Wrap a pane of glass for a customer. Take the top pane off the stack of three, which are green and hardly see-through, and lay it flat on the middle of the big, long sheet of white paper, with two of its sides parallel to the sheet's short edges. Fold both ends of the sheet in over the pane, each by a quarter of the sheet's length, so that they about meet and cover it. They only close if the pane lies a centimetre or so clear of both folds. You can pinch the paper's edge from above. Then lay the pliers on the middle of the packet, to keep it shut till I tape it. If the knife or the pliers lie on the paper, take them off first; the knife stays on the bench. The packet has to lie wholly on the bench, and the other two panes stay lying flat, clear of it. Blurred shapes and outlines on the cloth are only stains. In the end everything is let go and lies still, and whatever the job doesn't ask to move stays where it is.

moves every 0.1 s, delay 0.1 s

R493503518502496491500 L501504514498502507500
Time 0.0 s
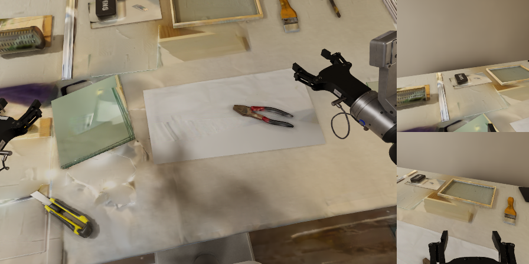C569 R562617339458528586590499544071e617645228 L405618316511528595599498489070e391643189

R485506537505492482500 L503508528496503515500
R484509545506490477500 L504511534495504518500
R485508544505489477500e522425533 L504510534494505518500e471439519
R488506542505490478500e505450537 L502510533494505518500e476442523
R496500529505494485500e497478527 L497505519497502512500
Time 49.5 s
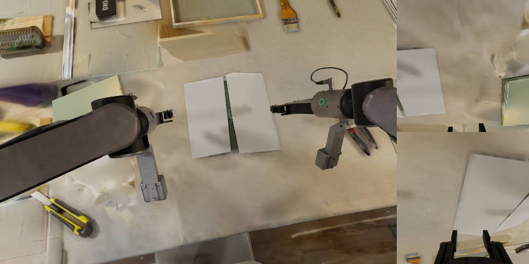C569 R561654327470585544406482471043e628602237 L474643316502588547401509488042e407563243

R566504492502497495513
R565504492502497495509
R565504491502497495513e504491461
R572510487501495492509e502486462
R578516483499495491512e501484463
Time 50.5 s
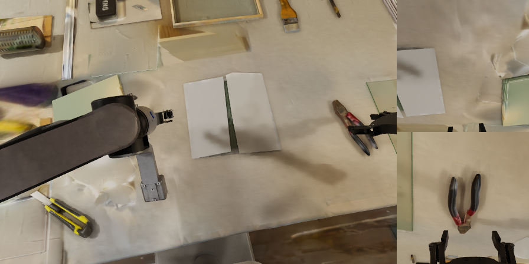C569 R612661318478586545409499458070e630601210 L474643316502588547401509488042e407563243

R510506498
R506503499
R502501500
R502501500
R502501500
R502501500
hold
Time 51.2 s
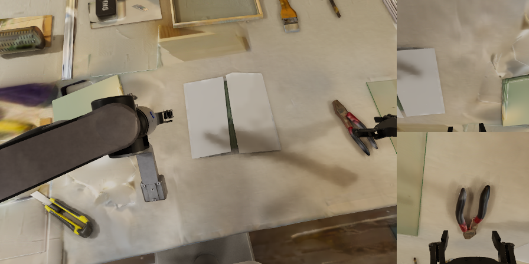C569 R615663318478586545409500458070e630600209 L474643316502588547401509488042e407563243

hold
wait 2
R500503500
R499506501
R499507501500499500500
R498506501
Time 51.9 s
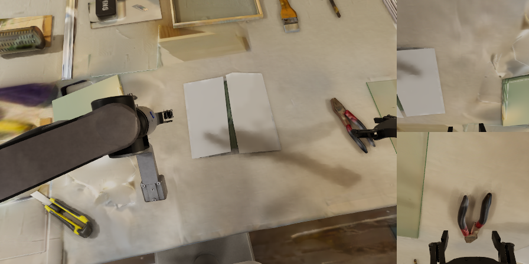C569 R615664318478586545410500457070e630600209 L474643316502588547401509488042e407563243

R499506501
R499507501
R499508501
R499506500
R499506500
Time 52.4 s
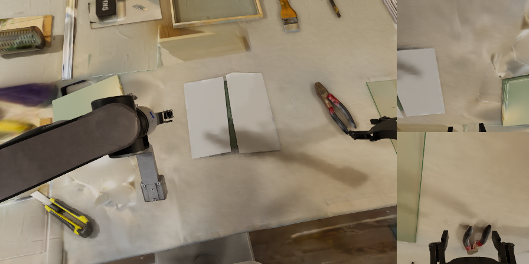C569 R615668318478587545410500457070e630600210 L474643316502588547401509488042e407563243

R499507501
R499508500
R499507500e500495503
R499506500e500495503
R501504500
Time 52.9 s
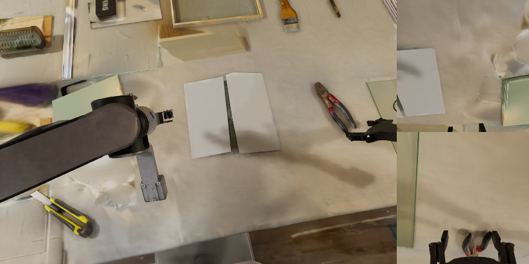C569 R615671318478586545410500457070e630600210 L474643316502588547401509488042e407563243

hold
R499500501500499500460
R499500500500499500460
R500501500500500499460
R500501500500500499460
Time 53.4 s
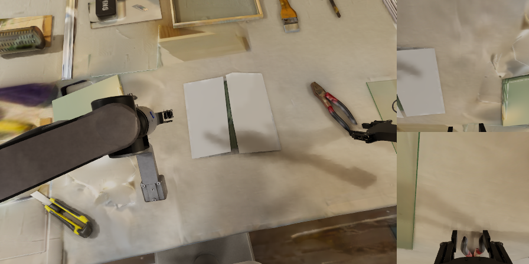C569 R615671318478587545410500456034e630599210 L474643316502588547401509488042e407563243

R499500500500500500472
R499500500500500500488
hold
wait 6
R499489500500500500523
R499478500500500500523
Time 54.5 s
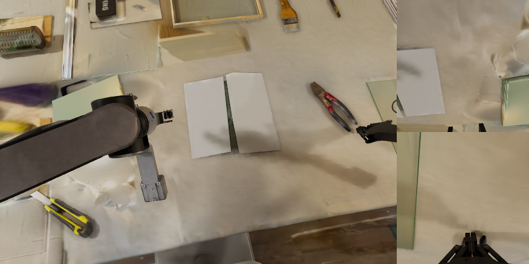C569 R614671318479587544410500457004e630599211 L474643316502588547401509488042e407563243

R497475507500499500536
R495481511500498500521
R489489519499496499522
R486496522498496499513
R482499525498495499518
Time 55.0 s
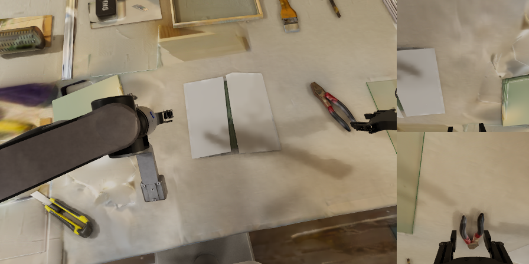C569 R610663324477588542412500452048e630601218 L474643316502588547401509488042e407563243

R483500526498495499512
R484499524498496499518
R486500520498497499512
R490500514499498500508
R493500510499498500500
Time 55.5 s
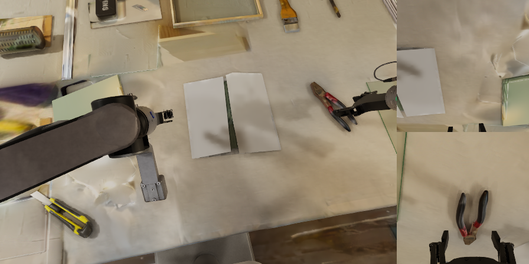C569 R603663334476590537415500447070e630604231 L474643316502588547401509488042e407563243

R499499505
R499498503
R502499501
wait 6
R500503501
R500506501
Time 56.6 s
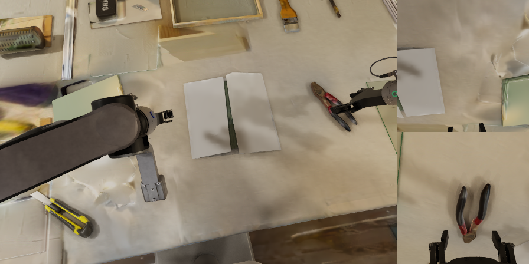C569 R603663336476590536416500446070e629605234 L474643316502588547401509488042e407563243

R500508500
R499507499500500500500
R499507500
R500508499
R500509499
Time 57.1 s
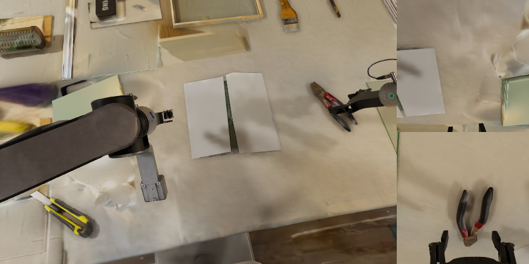C569 R603666336476590537416500446070e629605234 L474643316502588547401509488042e407563243

R500508499
R500508499
R500508499
R500508499
R500508499
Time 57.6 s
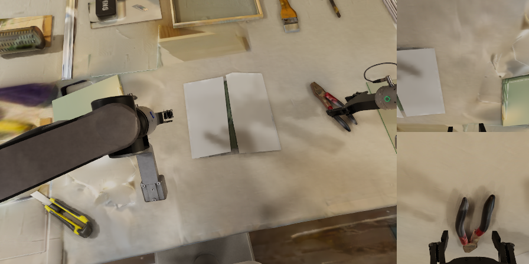C569 R603669336476590537416500446070e629605234 L474643316502588547401509488042e407563243

R500508499
R500505499
R500503499
R500501500500501500460
R500501500500501500460
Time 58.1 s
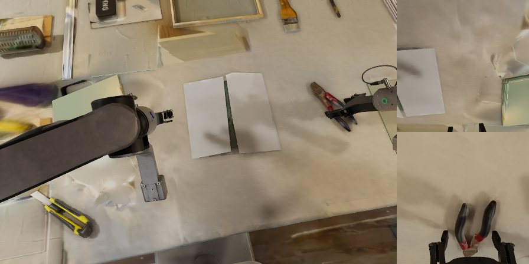C569 R603671336476590537416500446065e629605234 L474643316502588547401509488042e407563243

R500501499500500500460
R500501499500500500460
R500501499500500500460
R500501499500500500460
hold
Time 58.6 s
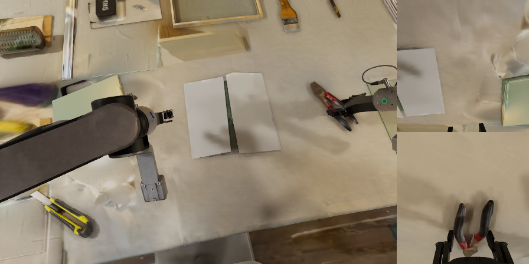C569 R603671336476590538416500446052e629605234 L474643316502588547401509488042e407563243

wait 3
R494488499
R489476499500499500490
R476467501501496501490
R467466502502494501490
R455474500502491501490
R450480500502489500490
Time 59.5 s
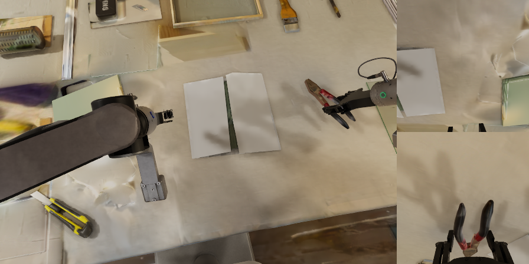C569 R591661334474590534419499441052e628606237 L474643316502588547401509488042e407563243

R445488498501486500490
R443491498502485501490
R443494497501485501490
R444495497501485501490
R443495497501485501490
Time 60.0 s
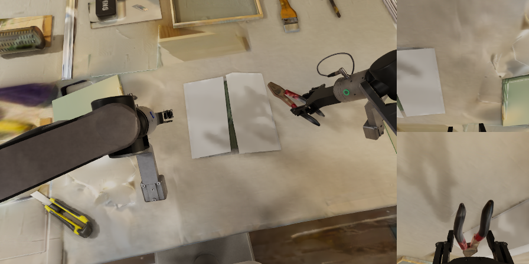C569 R565659333466590527436499423052e624607247 L474643316502588547401509488042e407563243

R443496497501485500490
R444496497501485500490
R444496496501486501490e481492529
R450499497501489501490e482490526
R458501500502491500490
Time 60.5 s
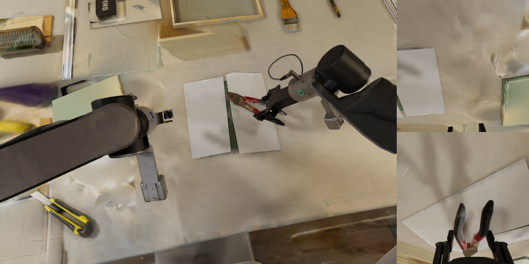C569 R540660331461590519454499411052e618608260 L474643316502588547401509488042e407563243

R468504501501495500490
R474507500
R483506500
R487503500501499501490e496492505
R493499501e499489502
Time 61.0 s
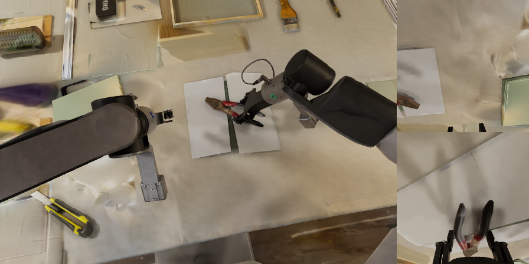C569 R527664330460590516459499409052e612609267 L474643316502588547401509488042e407563243

R498495503
R498494503
R498495502
R498496502
R498496502
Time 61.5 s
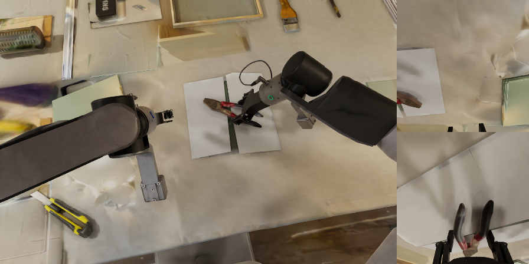C569 R527664331460590517460499408052e612606268 L474643316502588547401509488042e407563243

R498496502
R499497502
hold
hold
hold
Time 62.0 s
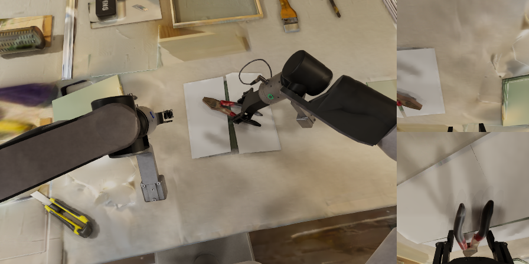C569 R526663331460590517460500408052e612606268 L474643316502588547401509488042e407563243

hold
hold
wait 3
R498503501
R496505501
R495506501
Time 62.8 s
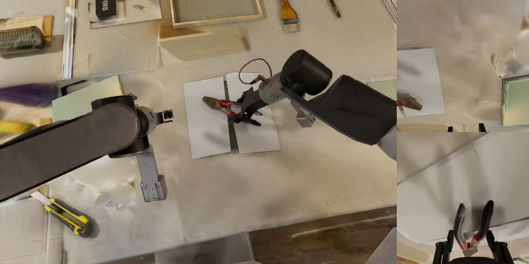C569 R526664332460590518460500408052e611606268 L474643316502588547401509488042e407563243

R496506501
R496507501e497493503
R498507500e499491501
R501505500
R501503500
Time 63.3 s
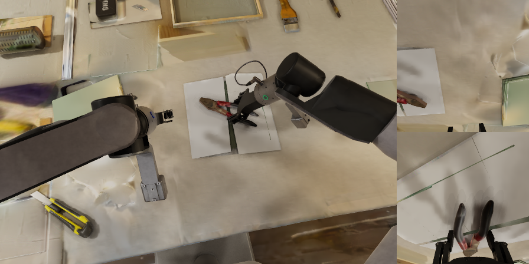C569 R524666332459590518460500408052e610605269 L474643316502588547401509488042e407563243

R501503500
R501503500
R501502500
R501502500
R501502499
R501502499
hold
R501501500499500500519
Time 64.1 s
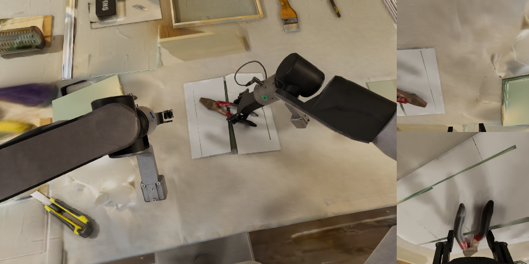C569 R524666332460590518460500408052e610605269 L474643316502588547401509488042e407563243

R501501500499500500519
R501500500500500500517
R499499499500499500505
hold
hold
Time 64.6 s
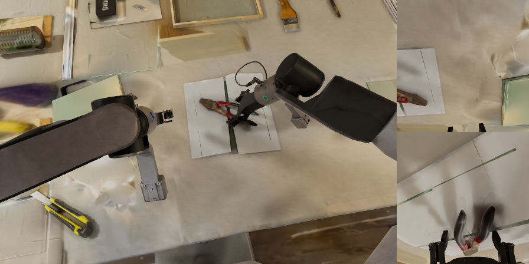C569 R524667332460590517460499408070e610605269 L474643316502588547401509488042e407563243

hold
R500499500
R501498500
R503488500
R505478499
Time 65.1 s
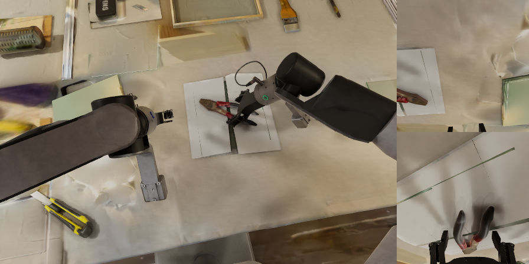C569 R524665331460590516461499408070e611603269 L474643316502588547401509488042e407563243

R507468499e505479494
R507463499e504476493
R519463495
R530467491
R532473490
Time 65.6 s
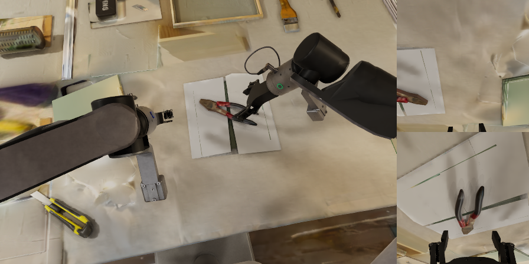C569 R530651329460590516461499408070e613596265 L474643316502588547401509488042e407563243

R528476491
R520483493
R514488495e507489486
R506494497e503491492
R503496500
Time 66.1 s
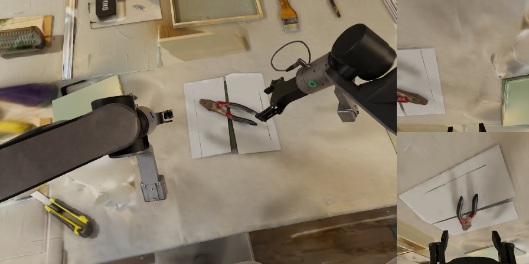C569 R540642325460590516461499408070e619592257 L474643316502588547401509488042e407563243

hold
hold
hold
hold
hold
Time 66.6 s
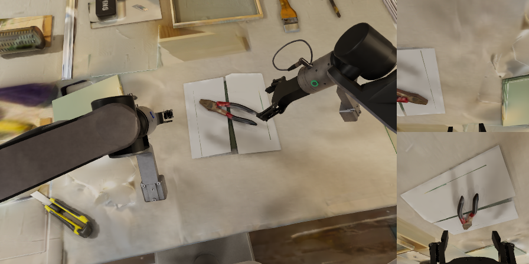C569 R540642325460590516461499408070e619591256 L474643316502588547401509488042e407563243

hold
hold
hold
hold
hold
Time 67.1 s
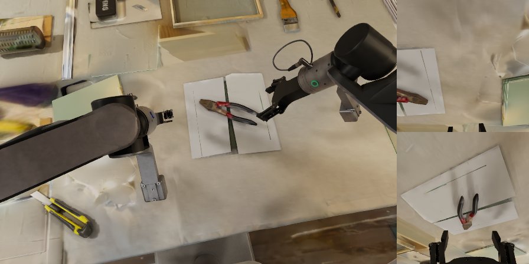C569 R540642325460590517461499408070e619591256 L474643316502588547401509488042e407563243

hold
hold
hold
hold
hold
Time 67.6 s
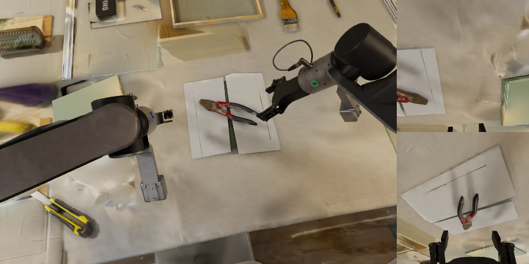C569 R540642325460590517461499408070e619591256 L474643316502588547401509488042e407563243

done
